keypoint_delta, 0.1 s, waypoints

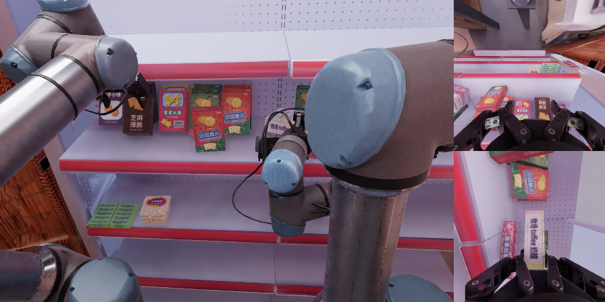R 188 445 789, 33 20 92, 7 -98 19, 42. L -269 333 748, 6 88 47, -99 1 11, 87. Camera 540, -2 54 84, 100 4 0

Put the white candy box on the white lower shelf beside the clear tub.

R500497499502461509497539493 L500500500495500501504500500
